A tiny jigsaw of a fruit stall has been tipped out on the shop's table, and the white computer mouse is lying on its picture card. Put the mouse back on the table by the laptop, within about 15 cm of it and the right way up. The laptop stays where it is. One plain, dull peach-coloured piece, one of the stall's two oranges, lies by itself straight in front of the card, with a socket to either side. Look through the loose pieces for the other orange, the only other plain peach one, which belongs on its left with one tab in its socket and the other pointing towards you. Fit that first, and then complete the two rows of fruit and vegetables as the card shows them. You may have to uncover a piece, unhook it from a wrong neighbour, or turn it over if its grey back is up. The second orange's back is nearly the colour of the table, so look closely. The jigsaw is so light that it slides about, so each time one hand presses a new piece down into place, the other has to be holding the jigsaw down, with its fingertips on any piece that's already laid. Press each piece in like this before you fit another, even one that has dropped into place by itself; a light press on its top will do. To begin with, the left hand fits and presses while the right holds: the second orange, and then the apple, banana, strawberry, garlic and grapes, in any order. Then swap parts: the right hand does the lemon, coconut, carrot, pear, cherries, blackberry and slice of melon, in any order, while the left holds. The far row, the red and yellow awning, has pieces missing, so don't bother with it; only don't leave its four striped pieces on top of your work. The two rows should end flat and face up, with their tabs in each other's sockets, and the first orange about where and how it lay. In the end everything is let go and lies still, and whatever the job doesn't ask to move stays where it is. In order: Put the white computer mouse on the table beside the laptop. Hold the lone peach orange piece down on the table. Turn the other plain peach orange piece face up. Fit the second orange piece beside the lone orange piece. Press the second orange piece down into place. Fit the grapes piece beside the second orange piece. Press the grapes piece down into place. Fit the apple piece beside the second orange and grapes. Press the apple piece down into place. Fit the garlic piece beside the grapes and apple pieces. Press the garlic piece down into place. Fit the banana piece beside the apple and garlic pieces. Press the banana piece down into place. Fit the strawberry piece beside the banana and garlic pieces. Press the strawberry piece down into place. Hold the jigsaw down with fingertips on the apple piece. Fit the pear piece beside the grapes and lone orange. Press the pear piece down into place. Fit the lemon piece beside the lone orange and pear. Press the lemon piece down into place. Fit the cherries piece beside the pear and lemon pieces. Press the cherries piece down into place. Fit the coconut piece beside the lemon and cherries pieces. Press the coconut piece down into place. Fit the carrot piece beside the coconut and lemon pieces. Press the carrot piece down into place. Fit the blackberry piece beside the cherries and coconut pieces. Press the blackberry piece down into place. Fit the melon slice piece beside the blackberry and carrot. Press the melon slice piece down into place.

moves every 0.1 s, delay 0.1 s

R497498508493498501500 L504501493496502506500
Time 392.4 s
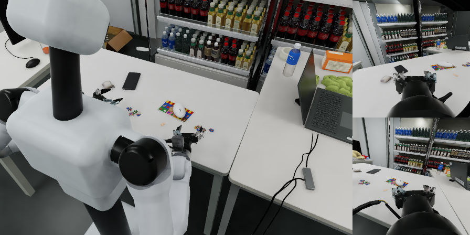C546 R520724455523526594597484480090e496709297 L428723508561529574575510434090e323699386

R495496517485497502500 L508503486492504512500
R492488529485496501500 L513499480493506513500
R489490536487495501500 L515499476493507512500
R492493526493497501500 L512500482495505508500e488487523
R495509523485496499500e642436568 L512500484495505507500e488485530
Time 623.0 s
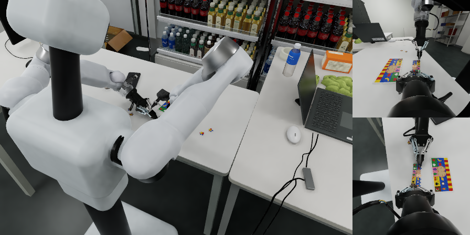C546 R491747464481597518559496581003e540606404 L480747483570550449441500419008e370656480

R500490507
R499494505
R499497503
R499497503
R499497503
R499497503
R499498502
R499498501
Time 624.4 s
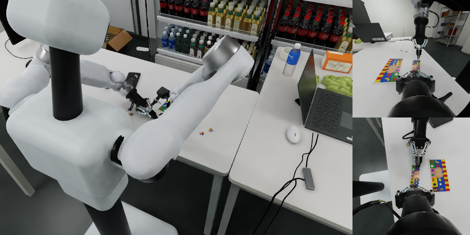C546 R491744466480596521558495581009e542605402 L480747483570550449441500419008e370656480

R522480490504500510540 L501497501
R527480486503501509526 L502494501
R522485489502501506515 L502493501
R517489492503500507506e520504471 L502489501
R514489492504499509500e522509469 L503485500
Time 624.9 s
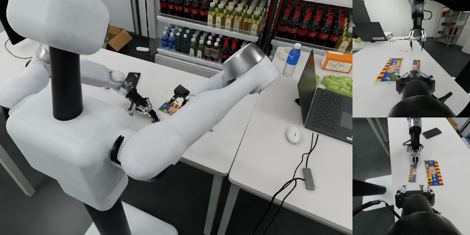C546 R500735462465590527558498581059e552603387 L480746483570551450442500419008e369656480

R511494495503501506500 L493480504500501499540
R505499498 L485480507500501498540
L484481510500500498540
L489484506500500499522
L494485504500500499510
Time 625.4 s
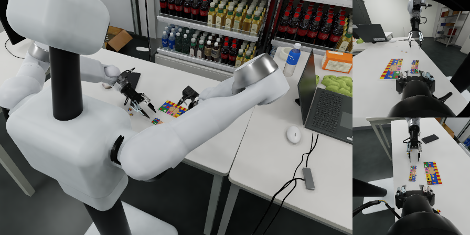C546 R503732460459586530558500581059e557605380 L473740486570551449441500419053e364652479

L495488503e491500498
L495490503e493502497
L497490503
L498491502
L498491502
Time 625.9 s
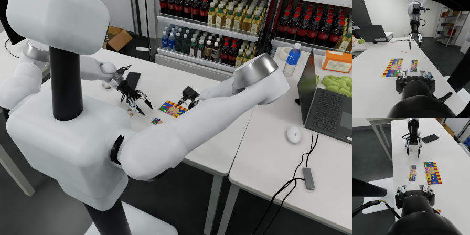C546 R503733460459586530558500581059e557605380 L469738488570551449442499419059e360651478

L498490503
L499489503
L502491502
L504492501
L505493500
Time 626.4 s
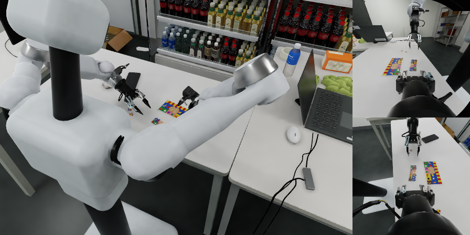C546 R503733460459586530558500581059e557605380 L466737489569551449442499419059e358651478

L505492500
L505492500
L503495500
L502498499
L501499499
hold
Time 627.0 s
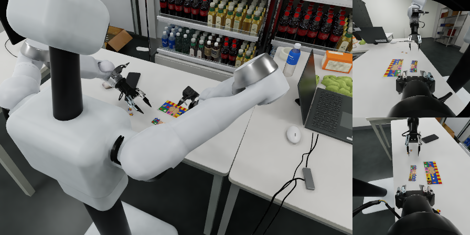C546 R503733460459586530558500581059e557605380 L467735489570550449442500419059e358650478

hold
hold
hold
hold
hold
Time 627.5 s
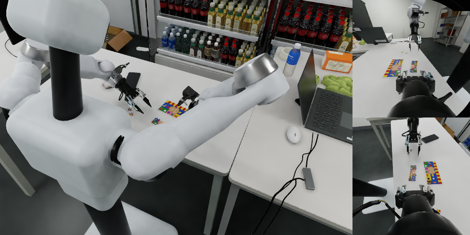C546 R503733460459586530558500581059e557605380 L467735489570550449441500419059e358650478

hold
hold
hold
hold
hold
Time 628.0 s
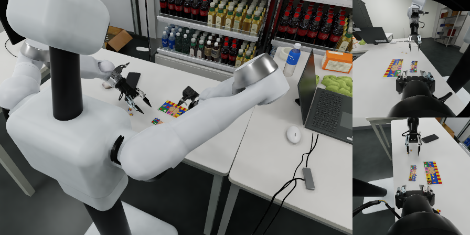C546 R503733460459586530558500581059e557605380 L467735489570550449441500419059e358650478

done
